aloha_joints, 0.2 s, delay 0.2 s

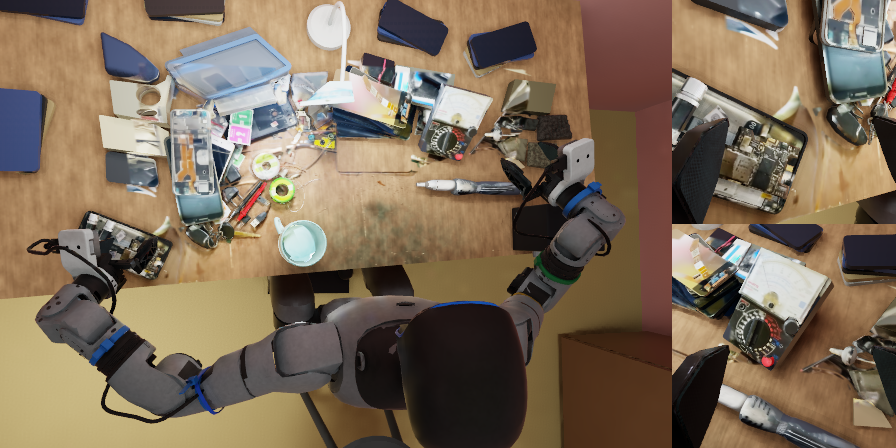R joints -20 -43 -32 -23 -12 79 82, 290 -276 181, 73 32 -60, 37 -93 -5, 82. L joints 28 68 45 28 -34 45 -74, 149 404 86, 62 -32 -72, 1 -91 41, 82. Camera 149 199 858, 3 -19 -98, -2 -98 19
[0.484, 1.190, 0.793, 0.482, -0.587, 0.791, -1.298, 1.00, -0.354, -0.747, -0.559, -0.398, -0.214, 1.375, 1.428, 1.00]

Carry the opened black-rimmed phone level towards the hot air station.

[0.406, 0.825, 1.027, 0.178, -0.660, 0.916, -0.732, 1.00, -0.354, -0.747, -0.559, -0.398, -0.214, 1.375, 1.428, 1.00]
